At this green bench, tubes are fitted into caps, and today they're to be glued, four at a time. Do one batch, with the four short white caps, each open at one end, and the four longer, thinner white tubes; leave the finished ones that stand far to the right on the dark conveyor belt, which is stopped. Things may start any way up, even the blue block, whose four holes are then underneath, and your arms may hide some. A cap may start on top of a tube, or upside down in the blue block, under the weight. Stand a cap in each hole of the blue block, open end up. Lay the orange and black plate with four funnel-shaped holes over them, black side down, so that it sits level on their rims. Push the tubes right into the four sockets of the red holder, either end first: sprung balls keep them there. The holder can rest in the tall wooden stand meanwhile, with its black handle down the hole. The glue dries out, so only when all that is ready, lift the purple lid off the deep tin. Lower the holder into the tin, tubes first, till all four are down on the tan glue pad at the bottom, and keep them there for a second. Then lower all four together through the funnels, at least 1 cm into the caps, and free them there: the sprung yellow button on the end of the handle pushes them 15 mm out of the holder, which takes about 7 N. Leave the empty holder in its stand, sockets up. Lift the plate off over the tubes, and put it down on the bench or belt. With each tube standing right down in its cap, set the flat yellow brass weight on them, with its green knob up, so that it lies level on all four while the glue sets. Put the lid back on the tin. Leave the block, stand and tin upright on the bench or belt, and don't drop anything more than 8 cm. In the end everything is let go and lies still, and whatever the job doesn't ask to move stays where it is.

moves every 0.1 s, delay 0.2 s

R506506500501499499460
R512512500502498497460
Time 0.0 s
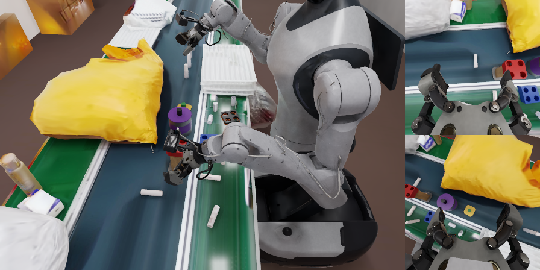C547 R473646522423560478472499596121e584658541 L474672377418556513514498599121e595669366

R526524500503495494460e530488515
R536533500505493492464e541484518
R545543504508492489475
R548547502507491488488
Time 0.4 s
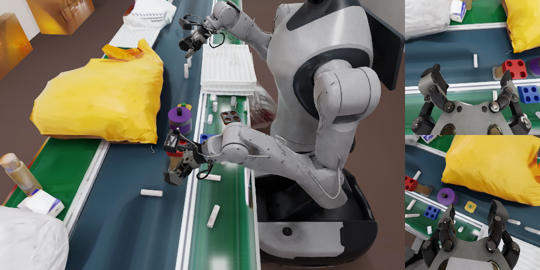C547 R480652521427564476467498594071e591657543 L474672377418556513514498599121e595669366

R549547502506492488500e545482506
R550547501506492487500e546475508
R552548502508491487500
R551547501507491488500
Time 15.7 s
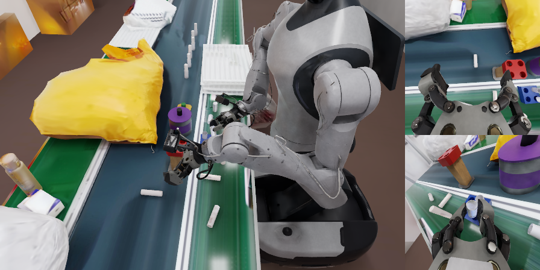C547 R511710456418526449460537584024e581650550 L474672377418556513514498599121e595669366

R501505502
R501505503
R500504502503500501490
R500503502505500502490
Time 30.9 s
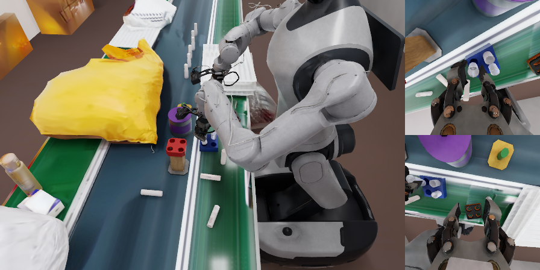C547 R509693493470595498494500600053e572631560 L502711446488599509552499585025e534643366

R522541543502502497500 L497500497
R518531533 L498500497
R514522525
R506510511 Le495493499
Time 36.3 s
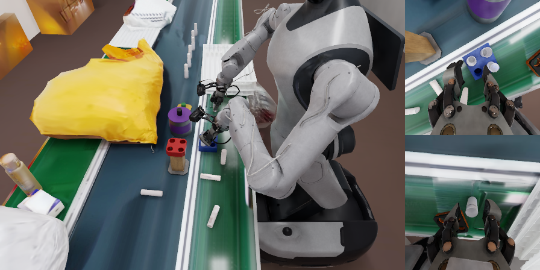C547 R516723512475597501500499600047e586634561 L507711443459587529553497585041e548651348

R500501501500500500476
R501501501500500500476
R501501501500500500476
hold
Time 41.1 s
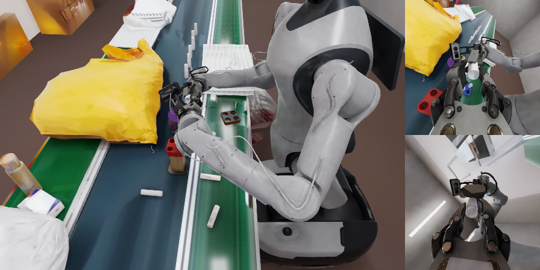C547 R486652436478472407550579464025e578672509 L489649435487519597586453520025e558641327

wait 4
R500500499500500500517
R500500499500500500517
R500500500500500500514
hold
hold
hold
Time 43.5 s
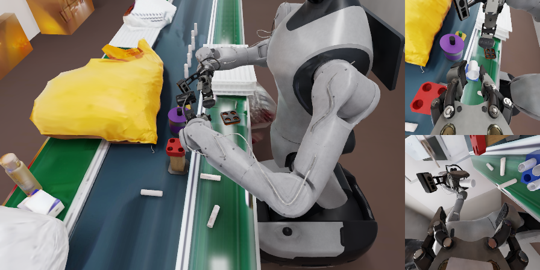C547 R503676461496527404532591525117e583659540 L500677437501549587596475513025e556644331

R531538529530489510500 L525557509481513509490e496515521
R530536528529490510500 L522551508484511508490e498514520
R530536527529490509500 L520545508487509506490
R531536527529489509500 L513532504491506504490
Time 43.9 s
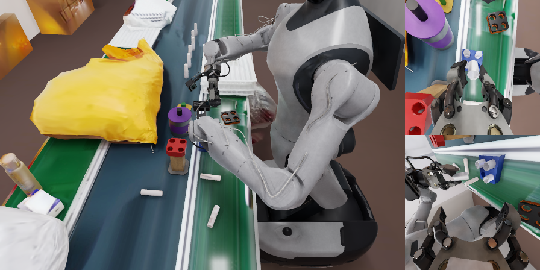C547 R514690472501564423513576564117e585647553 L509700440506572569600492500025e554648337

R531535526528489509500 L508520503496503502490
R531535526528490509500 L502509501
R532534525528490509500 L502503500
R531531522526490508500
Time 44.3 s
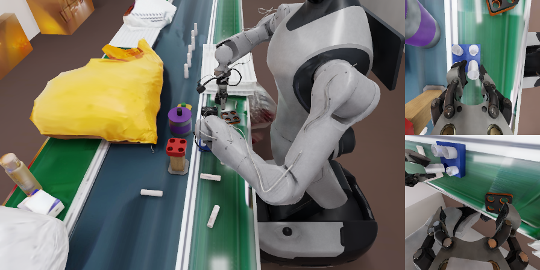C547 R524705484498590457493542590117e587637559 L514711441506579560600497493025e553651342

R529529519523490507500 Le494495498
R521521513516493504500 Le493494498
R516514507510496502500 L498499499
R506506502505498502500 L498499499
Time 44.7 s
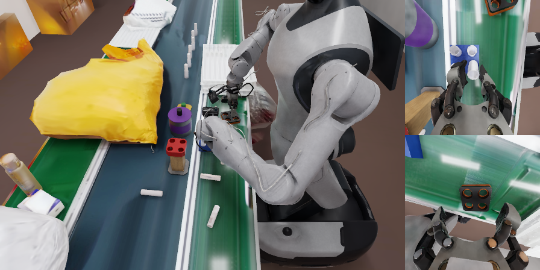C547 R535717494489599492478506597117e587635560 L514712442507579560600497493025e553651342

R504502498e504504498
Re504503499
hold
hold
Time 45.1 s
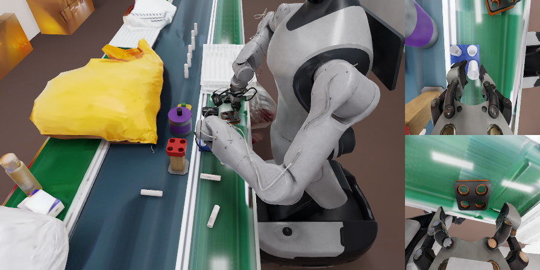C547 R537719495487599499476498597117e587637559 L514712442507579560600497493025e552650341

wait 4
L500501500
L500503499
L500505499500500501490
L500506498
L501507497500501501490
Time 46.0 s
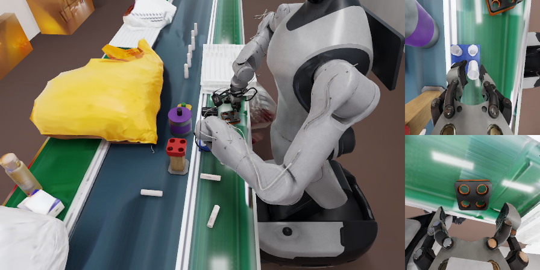C547 R537720495488599498476499597117e588637559 L514712442506579561600497493025e552650341

L501506496
L501505495499500500490
L501504496495500500490e494495499
L501504497492500501490e491496503
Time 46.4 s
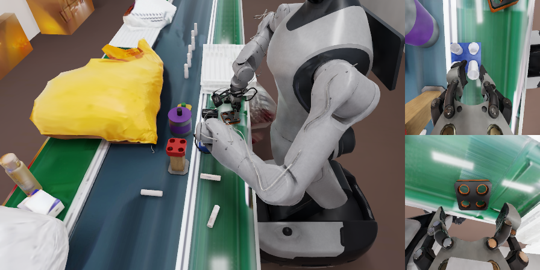C547 R537719495488599498476499597117e588637559 L513714441506579561600499492025e552650341

L500502501489501502490
L501501506486501501490
L502500509485501501490
L502500509486501502490
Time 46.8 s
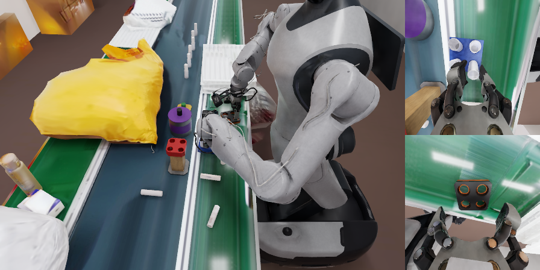C547 R537719495488599498476499597117e588637559 L513716439504587549600499493025e549649343

L501502508488501502490
L501503507490500501490
L501506505494500500490
L501508504
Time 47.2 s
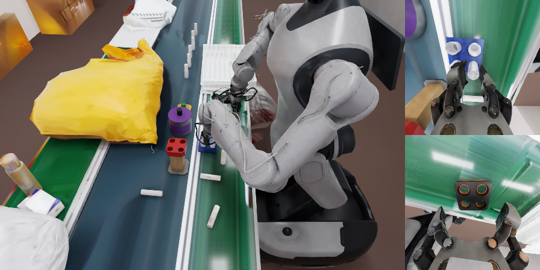C547 R537719495488599498476499597117e588637559 L514717441502595531600500493025e544649352

L500507502
L501506502e494495502
L501504502e494495501
hold
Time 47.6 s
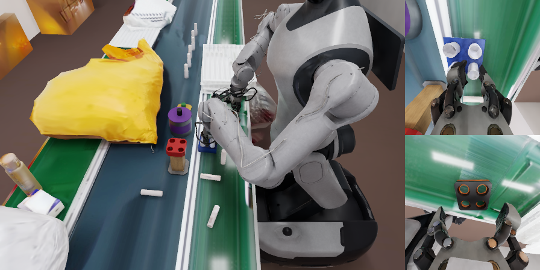C547 R537719495488599498476499597117e588637559 L514719442502596528600499494025e543649355

hold
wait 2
R500505501 L500500500499500500518
R499511501 L500500500499500500518
R498520502 L500495499500500500515
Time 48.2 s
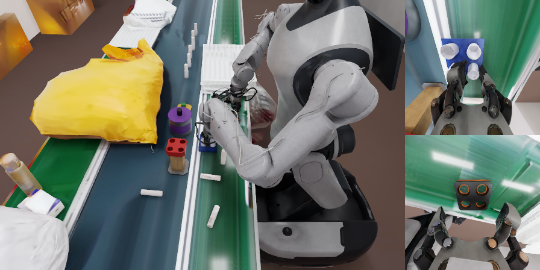C547 R537720494488599498476499597117e588638559 L514720442503596527600499493026e541648355

R498525501499500500500 L501491499
R500522500 L500484497
R502515501e508510493 L499479495e492487491
R502508500500500500460e507508495 L498482496e490486491
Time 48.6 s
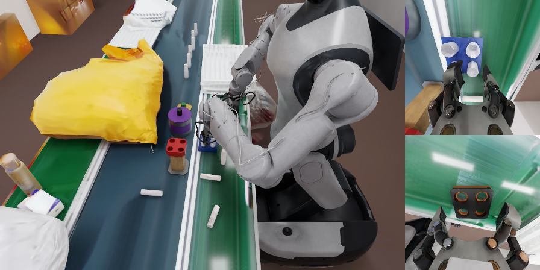C547 R535727495487599498475499597117e589640557 L514718441503596527600499493041e541647355

R501503500500501500460 L498487496
R501501500500500500460 L500494498
R500500500500500500460 L500498500
R500500501500500500460
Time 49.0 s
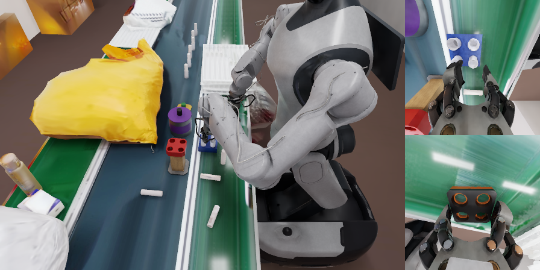C547 R536730495487599497475499597093e591643556 L514712440503596527600499493041e538644352

R500501501500500500460
R499497500 L497491499503499500540
R499493500 L494484497506498499540
R495483494494501498490 L487468493512496498540
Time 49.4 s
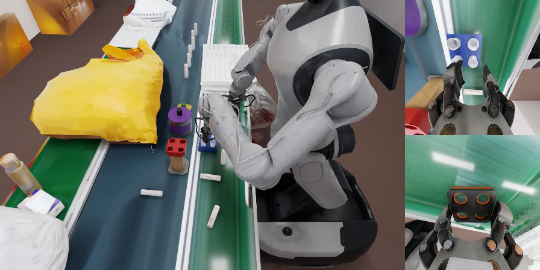C547 R536730495487599497475499597093e591642556 L514711440503596528600499493047e539643351

R489475489489502497490 L482456491516495496537
R479467483483504497490 L476445488519493496525
R476463476478504495490 L474440487522492496512
R471461474475505495490 L474439485522492496500
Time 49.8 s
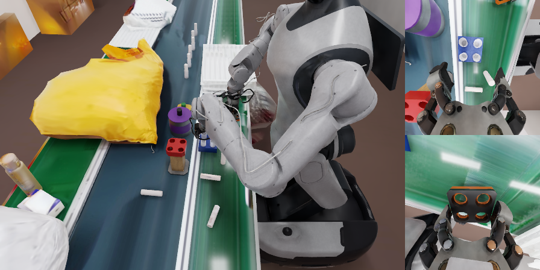C547 R534722490492598485477513597093e590641557 L509697437506589545600494498102e541639342

R470462474474506494490e501514491 L474441485521492496500
R469461472473506494490e499521486 L475441486522492496500
R469461469472506494490 L474440485522492495500
R470461469472506494490 L476446485520492495500
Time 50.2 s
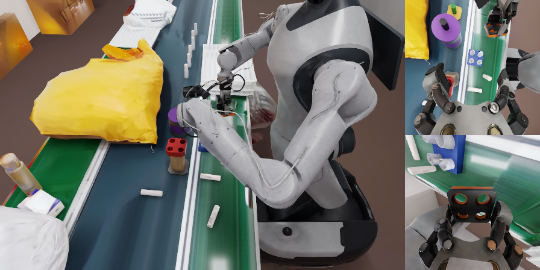C547 R525707479499587450486549586093e590643556 L500673433506569572599486505109e545633330

R469460469472506493490 L478451487518492496500
R470460469472506493490 L485465491513495497500e506502496
R469460469471506494490 L490478493508497498500e504504500
R470459468471505493490e482519476 L496490498504499499500
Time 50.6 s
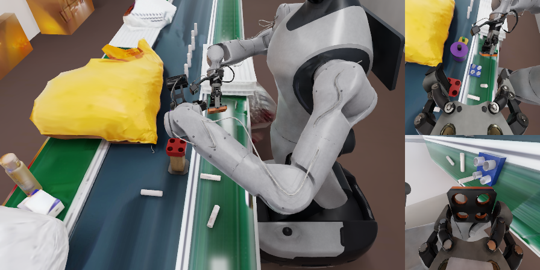C547 R514691466502560420498580560093e586652548 L491651428501547588597477510109e549630325

R471460468471505493490e481517475 L499498500
R472460468472505493490
R473461468472505492490
R473460467471504492490
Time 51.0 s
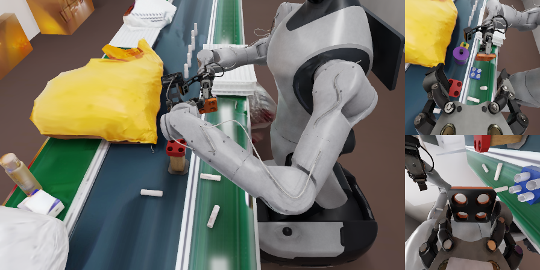C547 R503675454499522403510597522092e580660537 L489647427500542591596476511109e549631325

R472459467470505493490
R475462470473504494490
R478465473476504494490e487509464
R483474480483503495490e490505476
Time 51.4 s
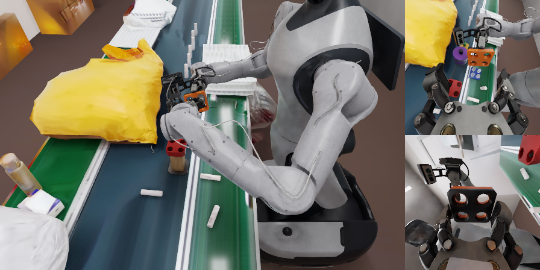C547 R493660441493483402520596482092e575668522 L489647427500542591596476511109e549631325

R490484485489501497490
R494492493494500499490
R498497497
hold
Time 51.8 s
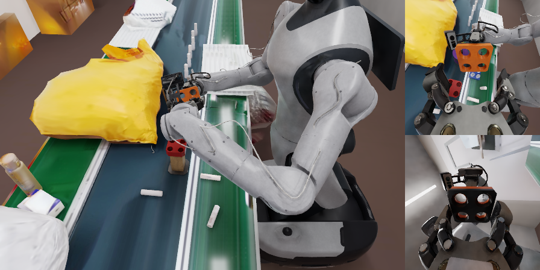C547 R487651434488462408524589460092e571670512 L489648427501542591596475511109e549631325

hold
hold
L500502504
L500503507
L501506514501499500500
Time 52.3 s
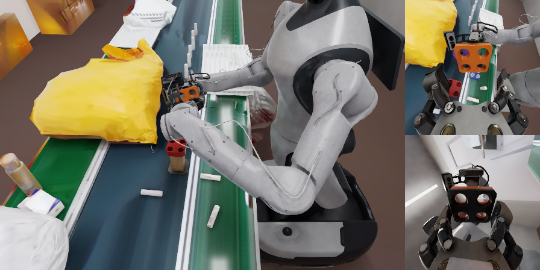C547 R486651434488461409524588459092e571670512 L489648427501542591596476511109e549631325

L501510519
L503511521
L502509521
L501507515
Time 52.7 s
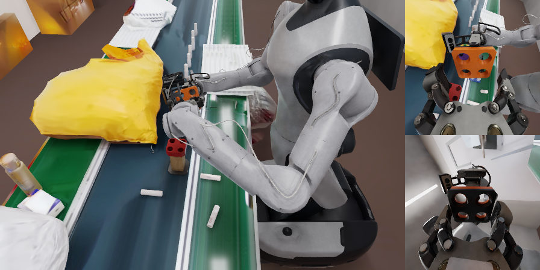C547 R486651434488461409524588459092e571670512 L489650433499541591596476512109e548634328

L501505510
L500502504501499499460
L500501502501500499460
L500501500500500500460
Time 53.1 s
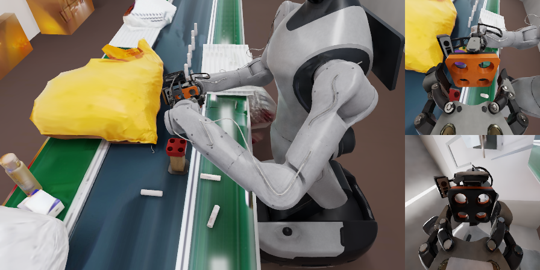C547 R486651434488461409524588459092e571670512 L489653438500541591596476511103e547636331

L500500500500500500460
L500500500500500500460
L500500500500500500460
hold
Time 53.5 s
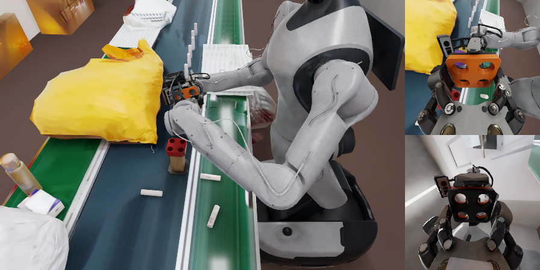C547 R486651434488461409524588459092e571670512 L489653438500541591596475511095e547636331

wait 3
R500499500500500500515
R500499500500500500515
R500500500500500500512
hold
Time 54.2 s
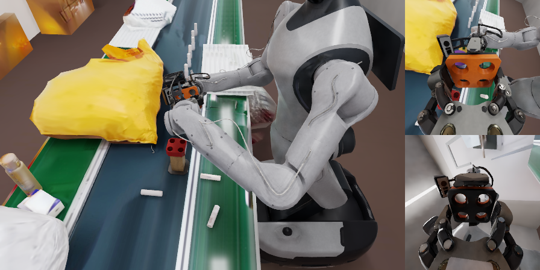C547 R486651434488461409524588459098e571670512 L489653438500541591596475511095e547636331

hold
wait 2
R500503506
R501505511
R504508524 L502506501496501501490
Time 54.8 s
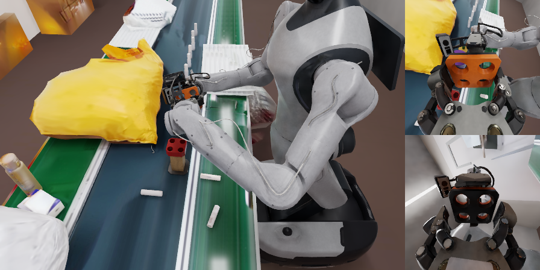C547 R487651434488461409524588459105e571670512 L490653438500541591596475511095e547636331

R507510534 L504512502493502501490
R513505547 L510525505486504502490
R518497553 L514536507481506503490
R523491559e528487544 L518543510477508504490
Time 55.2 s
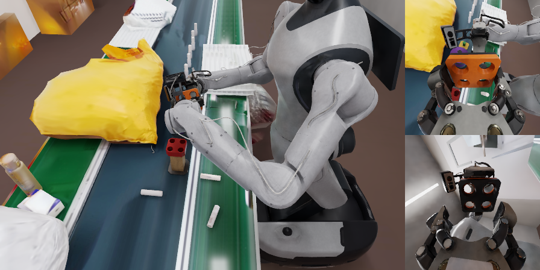C547 R488653442489460409525588459105e573670515 L490656438500545589596476512095e546636332

R527487561e531482547 L518548510474509505490
R527488557 L520549511473510505490
R525489553 L520549511473509505490
R518492539 L519549510473509504490
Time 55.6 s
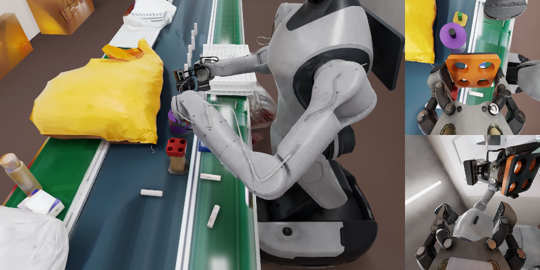C547 R498647467488460409524587458105e584665532 L496675441504575566599487508095e539636339

R512496526e513482523 L520550510473509504490
R507498512e506485518 L518550510473508505490
R503502503 L519550509474509504490
R502502499 L515544507478507503490e485492546
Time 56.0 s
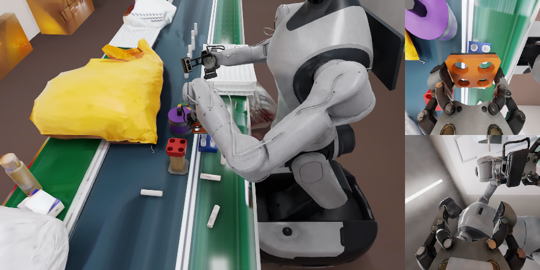C547 R505643482488460409524588458105e591659541 L503695444504595531600496500095e532636355

L511538506483505503490e488489540
Re500492509 L504525501489504503490
Re499490511 L503516500495502501490
R501502499 L500507499
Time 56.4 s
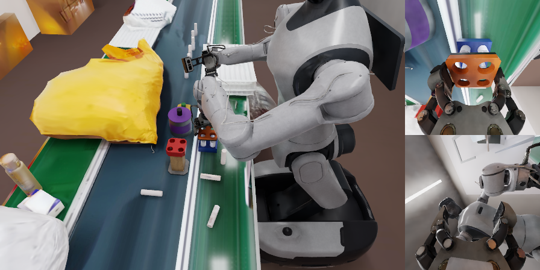C547 R505643482488460409524588459105e592657543 L509712447501600504600499492095e527635372

L501503500e496493503
L501501500e496493503
L499500499
hold
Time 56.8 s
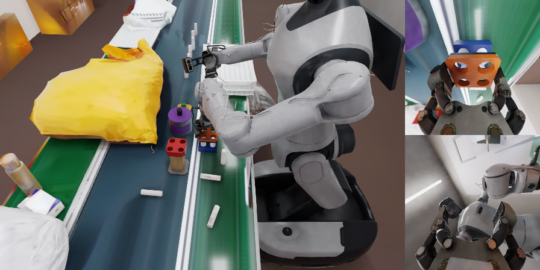C547 R505644482488461409524588459105e591655545 L509714447500600501600500492095e527634374

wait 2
L501502500
L501504500
L501507500
L501509500e495490503
L501508500500501499490e493487503
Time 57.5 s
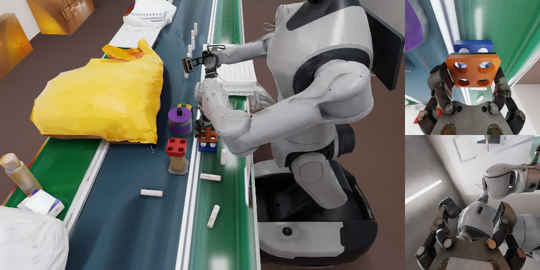C547 R505644482488461409524588459105e591655545 L509715447500600501600500492095e526633375

L498504498
L498502498
hold
hold
